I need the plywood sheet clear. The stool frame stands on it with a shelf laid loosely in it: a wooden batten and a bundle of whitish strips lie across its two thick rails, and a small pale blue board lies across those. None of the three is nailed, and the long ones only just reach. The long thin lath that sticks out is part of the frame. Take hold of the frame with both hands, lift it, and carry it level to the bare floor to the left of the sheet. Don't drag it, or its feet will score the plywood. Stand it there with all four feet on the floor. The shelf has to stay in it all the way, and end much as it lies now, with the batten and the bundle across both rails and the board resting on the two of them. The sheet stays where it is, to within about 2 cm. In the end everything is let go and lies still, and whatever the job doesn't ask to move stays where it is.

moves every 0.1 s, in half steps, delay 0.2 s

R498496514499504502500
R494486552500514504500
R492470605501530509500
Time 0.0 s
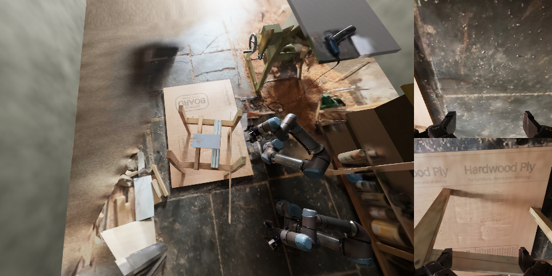C572 R583810353453588495509499400087 L602812173454589496509501400088

R492452666502548516500
R504438722502564520500
R525426761505574524500
R527440712505560519500
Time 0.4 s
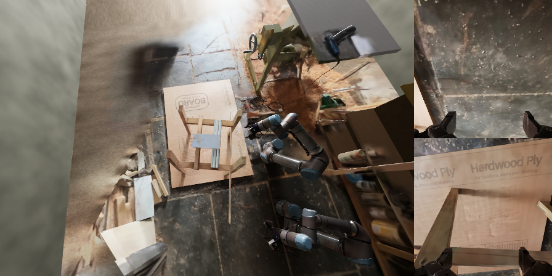C572 R582807363449586500499499400087 L602812173454589496509501400088

R547438716508560518500
R564440708508558516500
R574442695509556515500
R566452659508546512500
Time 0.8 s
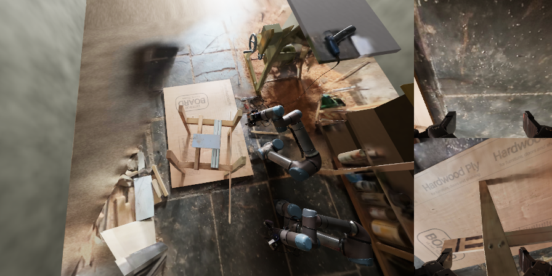C572 R585800391444581517472500404087 L602812173454589496509501400088

R550466609505532509500
R532478565502518505500
R518488535501510503500
R508494518
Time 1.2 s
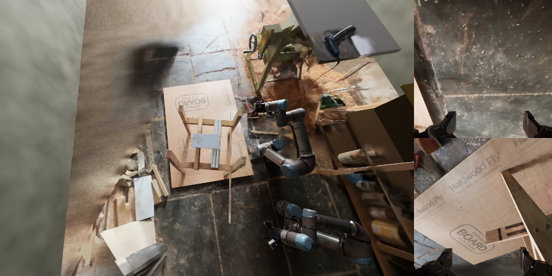C572 R593794411445578530453501412087 L602812173454589496509501400088

R503496508
R502498505
R501498503
hold
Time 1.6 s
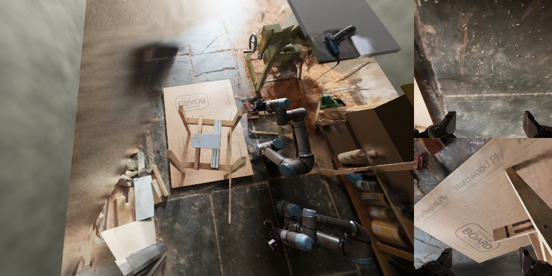C572 R594793414445577532451501413087 L602812173454589496509501400088

R493494506501498503500
R471480518502494505500
R434458534504484510500
R389434549508474518500
R340414564510464523500
R292402570511454531500
R244400570512446535500
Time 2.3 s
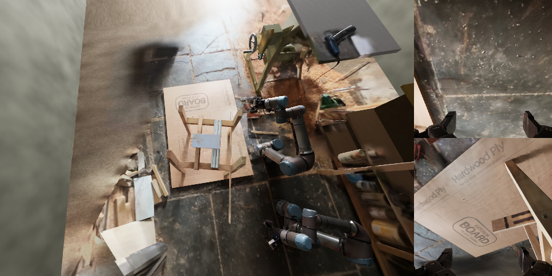C572 R588789417441575530455501410087 L602812173454589496509501400088

R291424550508456529500
R260432537509450532500
R231444519507446535500
R280460509506456528500
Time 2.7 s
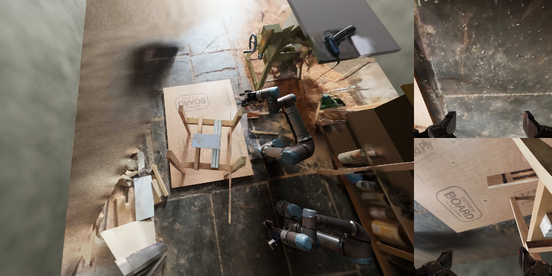C572 R562777425427565520474500403087 L602812173454589496509501400088

R246472491504448532500
R223490464503442534500
R277498464504454528500
R255514438503448529500
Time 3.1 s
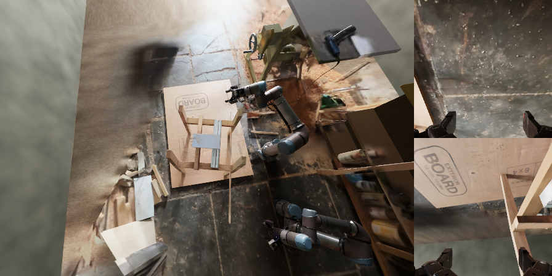C572 R533772427416554505494501400087 L602812173454589496509501400088

R249534412502444531500
R301532422501456524500
R297546399500452526500
R309558387499454523500
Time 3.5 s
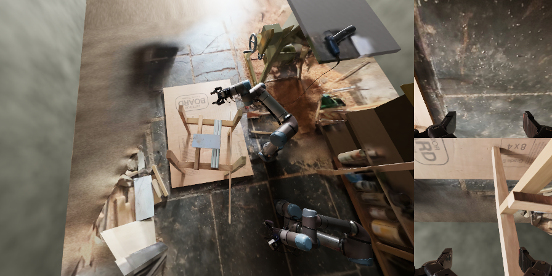C572 R503773421411543487516503401087 L602812173454589496509501400088

R320566376499454523500
R341566381500458522500
R381556401499468517500
R423540434500478511500
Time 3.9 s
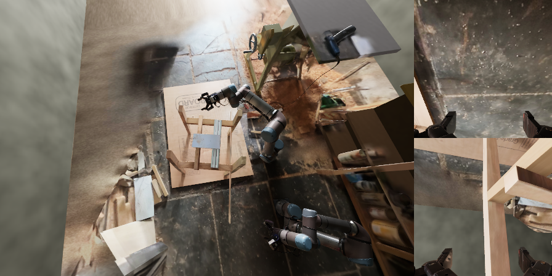C572 R479779408411534469534505406087 L602812173454589496509501400088

R456526460500488506500
R478514480499494502500
R489508491
R493504495
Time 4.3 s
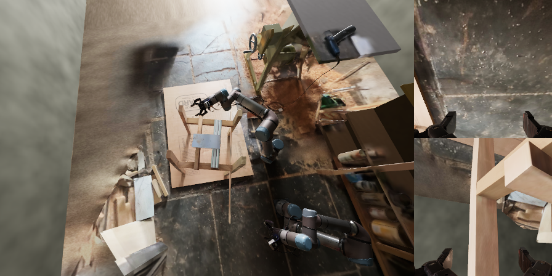C572 R468784399413529460544507410087 L602812173454589496509501400088

R496502498
hold
hold
hold
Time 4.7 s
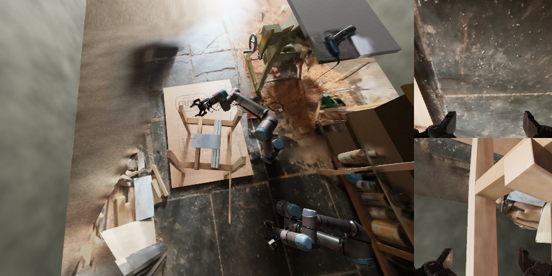C572 R467785398413529459544507411087 L602812173454589496509501400088

hold
L494500504
L477500514497502503500
L451500534491504505500
L421500561485506509500
L392498594481508514500
L370496632478510521500
L357490675478512528500
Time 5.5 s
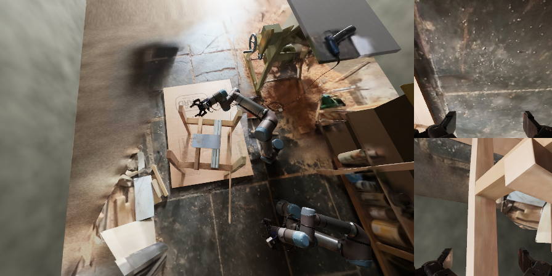C572 R467785398414529459545507411087 L597812177453588494508498400088

L355484717477514536500
L389486681483512530500
L402482713486514535500
L419476744490516539500
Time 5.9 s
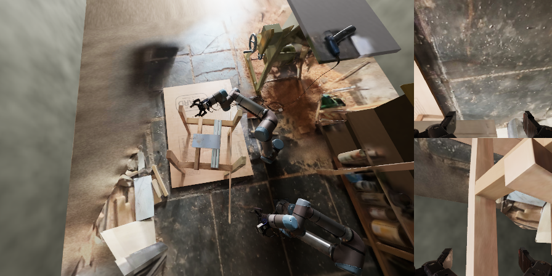C572 R467785398414529459545507411087 L580811195444582489504489401088

L442480699493514532500
L458476734496516537500
L480470760500518543500
L491476711501514535500
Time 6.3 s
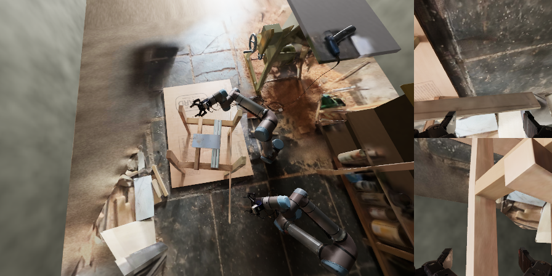C572 R467785398414529459545507411087 L570808221432572488500484401088

L512472734504516538500
L534470739508516538500
L554468747512518539500
L567468737514518538500
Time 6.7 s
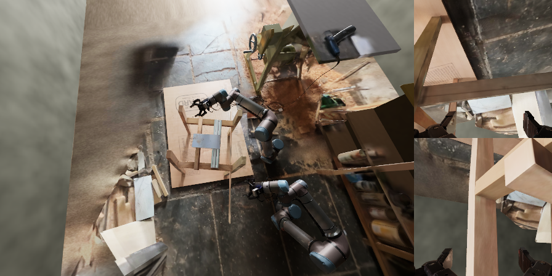C572 R467785398414529459545507411087 L568805249420560493496483401088

L570470704514516534500
L561478652512512524500
L543486600508508516500
L527492556505506509500
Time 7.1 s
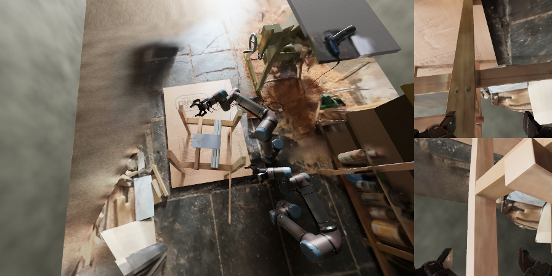C572 R467785398414529459545507411087 L574801277412547502491487401088

L514494529502504505500
L507498514
L503500508
L501500503
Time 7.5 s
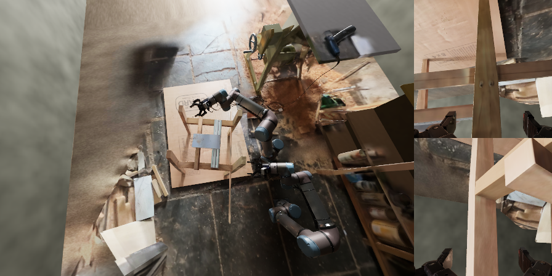C572 R467785398414529459545507411087 L578800286410542506489489401088

L501500503
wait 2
R490500494 L488502502
R480500490 L477502503
R471500486 L464500504
R464500483 L457500504
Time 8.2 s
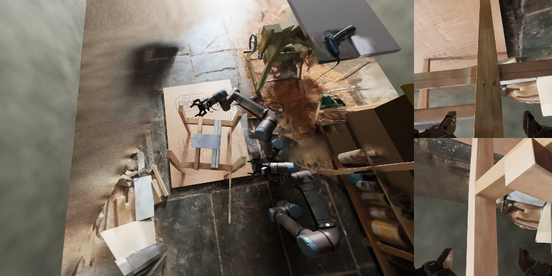C572 R467785398414529459544507411087 L578800286409542506488489401088

R460500481 L453498504
R458500481 L451498504
R456500480 L450498505
R458500481 L451498504
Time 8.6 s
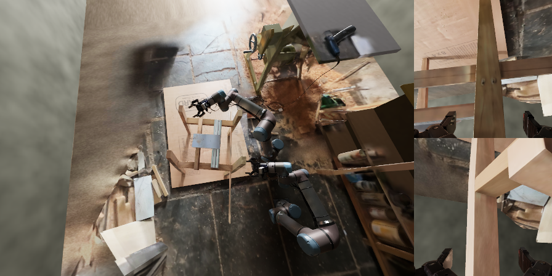C572 R463784396413529459544507411087 L574800287409542506488489401088

R467500484 L462500504
R469500485 L464500503
R471500486 L466500503
R471500486 L466498503
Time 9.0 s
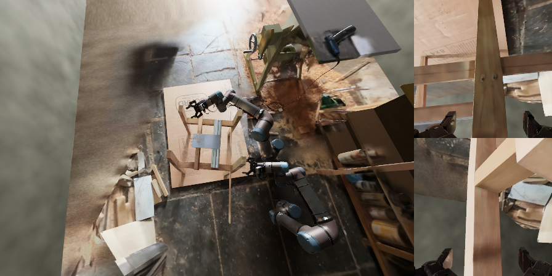C572 R458784394413529459544507411087 L568800287409542506488489401088

R471500486 L466498503
R473500487 L469498502
R474500489 L471498503
R478502491 L473500502
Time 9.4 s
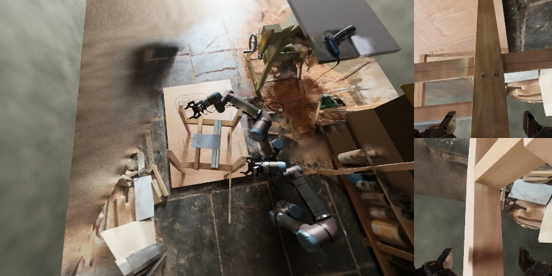C572 R455784392413529459544507411087 L564800288409542506488489401088

R480502492 L475500503
R482502492 L478500502
R482502491 L480498501
R484502491 L482498501
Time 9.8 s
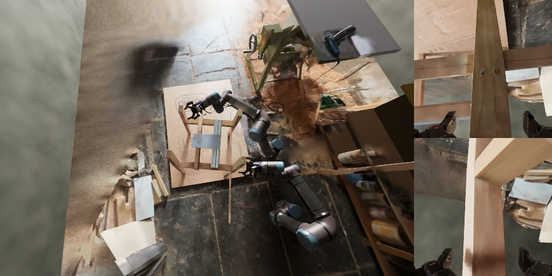C572 R453784391413529459544507411087 L561800288409542506488489401088

R486502492 L484498502
R487502495 L485498500
R487500495 L487498501
R489500495 L487500501
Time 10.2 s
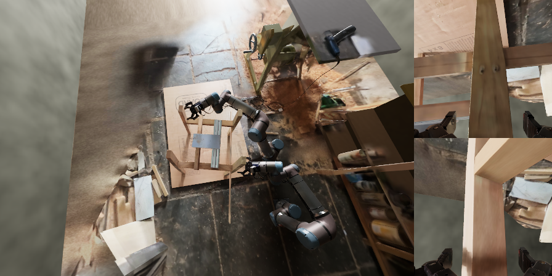C572 R451784390413529459544507411087 L559800288409542506488489401088

R489500495 L488500502
R491502496 L489500500
R491502496 L491498501
R492502494 L491498501
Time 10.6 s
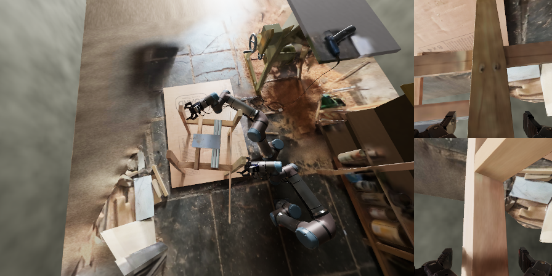C572 R450784390413529459544507411087 L558800288409542506488489401088

R492502494 L491498501
R492502494 L491498501
R491502496 L489498500
R493502497 L489500500
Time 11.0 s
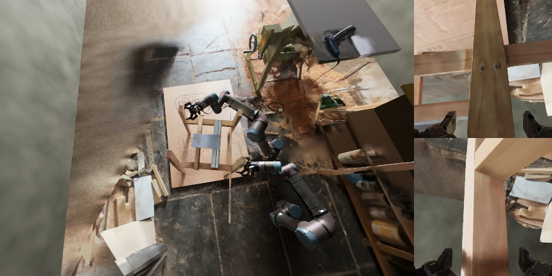C572 R449784389413529459544507411087 L557800288409542506488489401088

R493502497 L489500500
R493502497 L491500501
R493500497 L493498501
R494500498 L496498500
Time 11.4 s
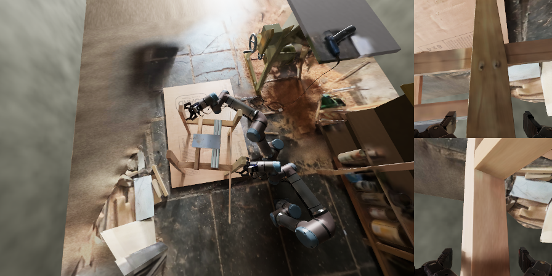C572 R448784389413529459544507411087 L556800288409542506488489401088

R496500498
hold
hold
hold
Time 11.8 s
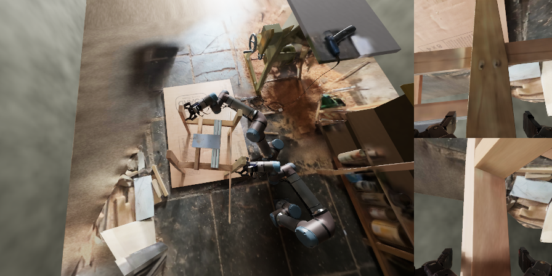C572 R447784389413529459544507411087 L555800289409542506488489401088

hold
R497502497500500500460 L498500499500498500460
R495500496500500500460 L500498500500498500460
R494500498500500500460 L500500500500498500460
R496500498
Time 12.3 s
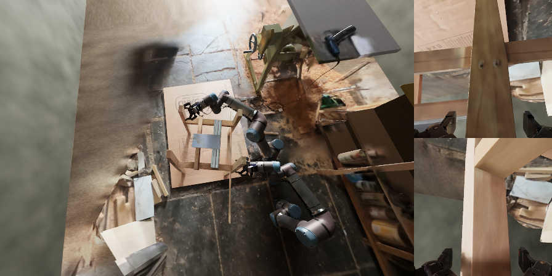C572 R447784389414529459545507411087 L555800289409542506488489401088

R498500499500500500460 L500500500500500500460
R499500497499498502460 L500500500500500500460
R501500498499498502460 L500500500500500500460
R501500498499498502460 L500500500500500500460
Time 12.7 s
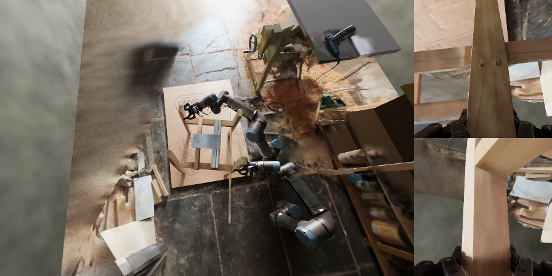C572 R447784389413529459544507411062 L555800288409542506489489401054

R501492498 L500492500500500500460
R501482498 L500484500
R501472498 L500472500
R501458498 L500460500
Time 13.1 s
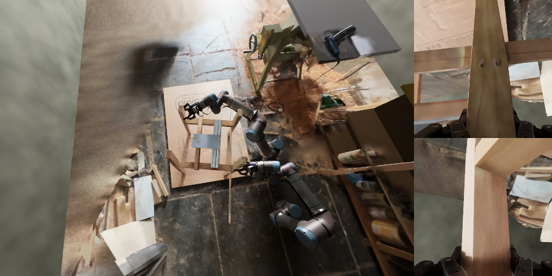C572 R447784389414529459545507411062 L555800289409542506489489401054

R503446499 L500450500
R503440499 L501444498
R503440499 L501442498
R503444497 L501446498
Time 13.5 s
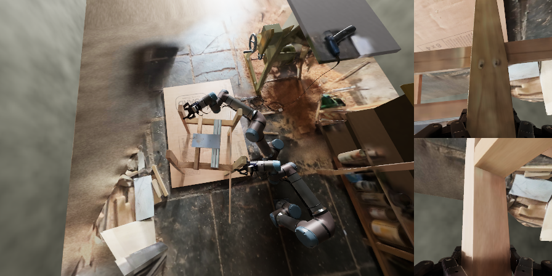C572 R446781389414529458545506411063 L554797289410543505489488401055

R503456497 L503458499
R503468497 L503470497
R505478498 L503480497
R503482497 L502486496
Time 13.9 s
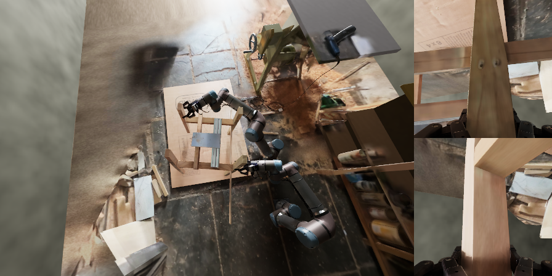C572 R446776389414529458545506411062 L554792289410543505489489401054

R503488497 L501488498
R503490499 L501488498
R503492499 L501490498
R503492499 L501490498
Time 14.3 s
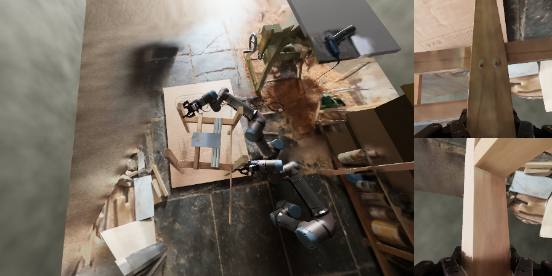C572 R446775389414529458545506411062 L555791289410543505489489401054

R503494499 L501490498
R503494499 L503490499
R503494499 L503490499
R503494499 L501490498
R503494499 L501492498
R503494499 L501492498
R503494499 L501492498
R503496499 L501492498
R503496499 L501492498
R503496499 L501492498
L501492498
L501494498
hold
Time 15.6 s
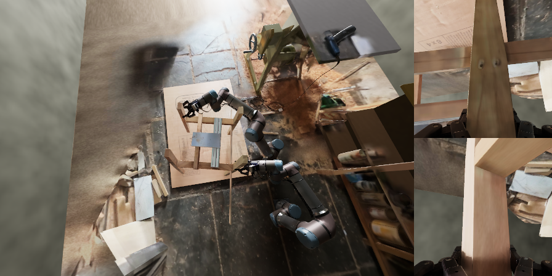C572 R446774389414528458545507411063 L555790289410542505489489401055

hold
hold
hold
hold
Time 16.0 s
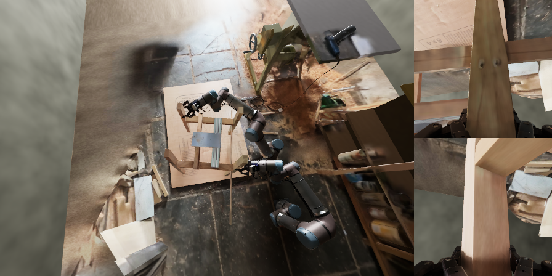C572 R446774388414528458545507411062 L555789288409542506489489401054

L499504502
L499504502
L499504502
R501500487 L502504490
R502502475 L503504477
R504500465 L506504466
R504500454 L505502457
R505500450 L506502453
R505500450 L505502450
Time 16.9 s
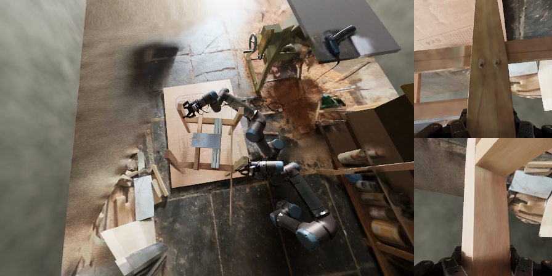C572 R447774386414528459545507411062 L555789286409542505489489401054

R506500448 L505502450
R505500452 L505502452
R505500452 L505504452
R505500450 L505504452
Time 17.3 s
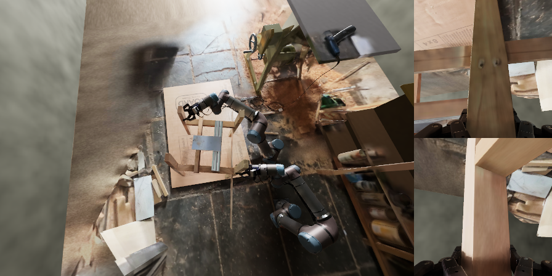C572 R447774381414528459545507411062 L556789281409542505489489401054

R505500450 L505504452
R505500450 L505502450
R504500448 L505502450
R504500448 L505502450
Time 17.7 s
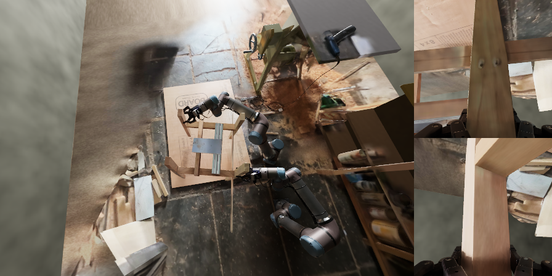C572 R448774375414528459545507411062 L556789275409542505489489401054

R504500448 L505502450
R505500452 L506504453
R505500452 L506504453
R505500452 L506504453
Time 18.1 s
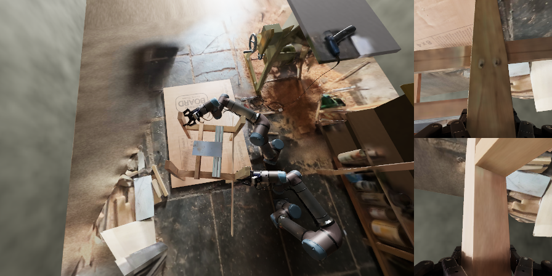C572 R449774369414528459545507411062 L557789269409542505489489401054

R505500450 L506504453
R505502450 L505502452
R505502450 L505502450
R505502450 L505502450
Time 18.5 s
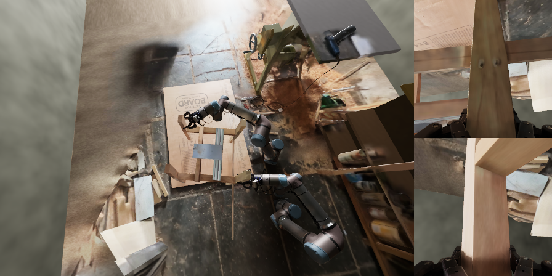C572 R449774363414528458545507411062 L558789263409542505489489401054

R506500448 L505502450
R505500452 L506504453
R505500452 L506504453
R505500450 L506504453
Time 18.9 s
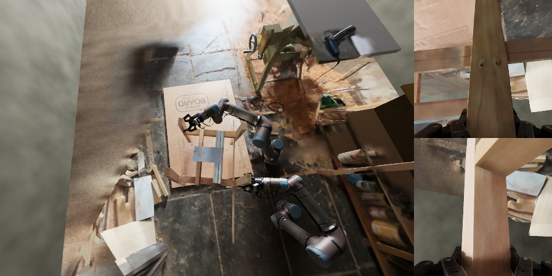C572 R450774358414528459545507411062 L558789258409542505489489401054

R505500450 L505504452
R505500450 L505502452
R505500450 L505502450
R504500448 L505502450
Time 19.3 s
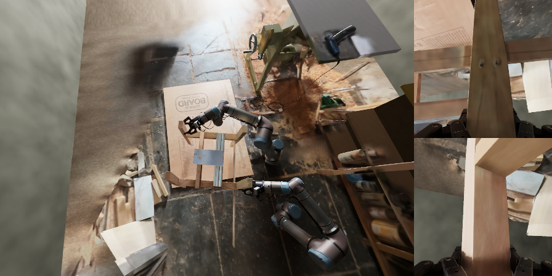C572 R451774352414528458545507411062 L559789252409542505489489401054

R504500448 L505502450
R505500452 L506504453
R505500452 L506504455
R505500452 L506504455
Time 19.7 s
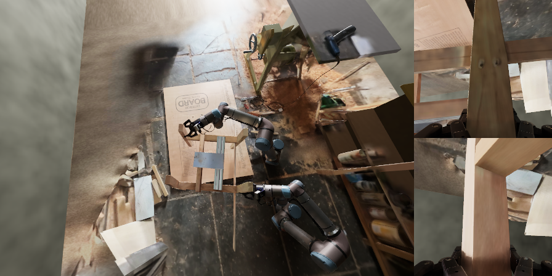C572 R451774346414528458545507411062 L559789246409542505489489401054

R505500452 L506504453
R505500450 L505504452
R505500450 L505504450
R505500450 L505504450
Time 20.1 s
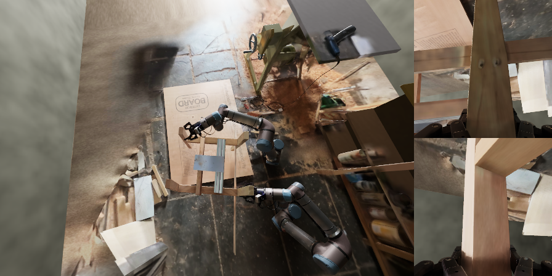C572 R452774340414528458545507411062 L560789240409542505489489401054

R506500448 L505504450
R505500452 L506502453
R505500452 L506502455
R505500452 L506502453
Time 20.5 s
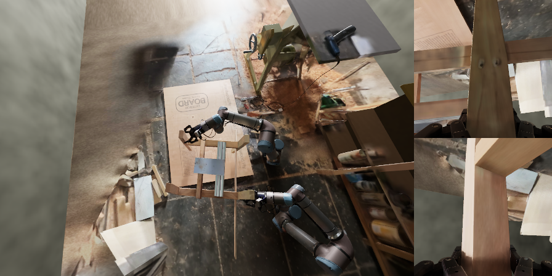C572 R453774334414529458545507411062 L561789234409542505489489401054

R505500452 L506502453
R505500450 L505504452
R505500450 L505504450
R505500450 L505504450
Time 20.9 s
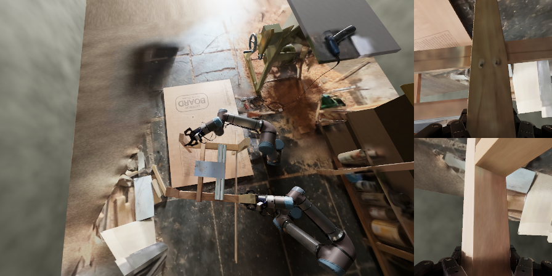C572 R453774329414529458545507411062 L561789229409542505489489401054

R505500450 L505504450
R505500452 L506502455
R505500452 L506502455
R505500452 L506502455
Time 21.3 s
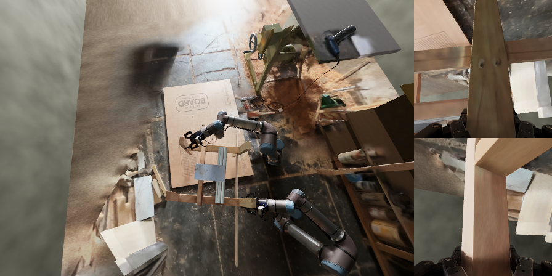C572 R454774323414529458545507411062 L562789223409542505489489401054

R505500452 L506502453
R505500450 L506504453
R505500450 L507504451
R505500450 L505504450
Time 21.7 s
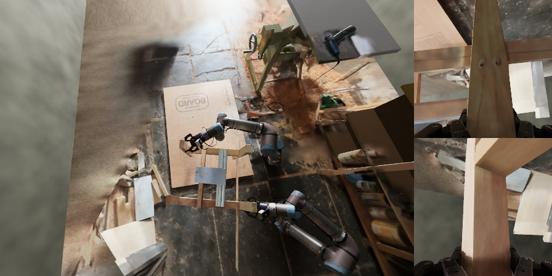C572 R454774317414529458545507411062 L563789217409542505489489401054

R505500450 L505502450
R505500452 L506502455
R505500452 L506502455
R505500452 L506502455
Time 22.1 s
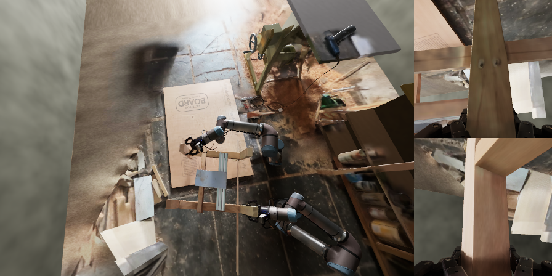C572 R455774311414529458545507411062 L563789211409542505489489401054

R505500452 L506502453
R505500450 L506502453
R505500450 L505502452
R505500450 L505502452
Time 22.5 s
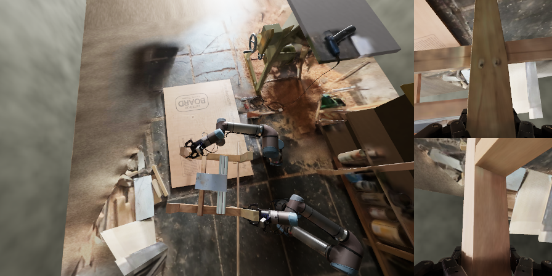C572 R456774306414529458545507411062 L564789206409542505489489401054

R505500450 L505502452
R505500452 L506502455
R505500452 L506502455
R503500450 L506502453
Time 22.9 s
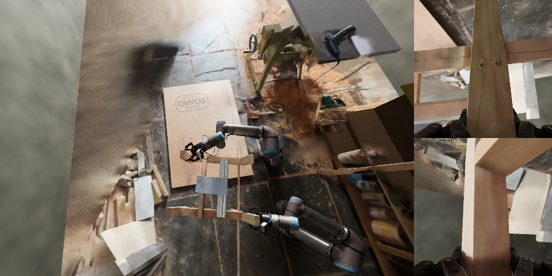C572 R457774300414529459545507411062 L564789200409542505489489401054

R503500450 L506502453
R503500450 L506502453
R502502449 L506502453
R502504449 L506504453
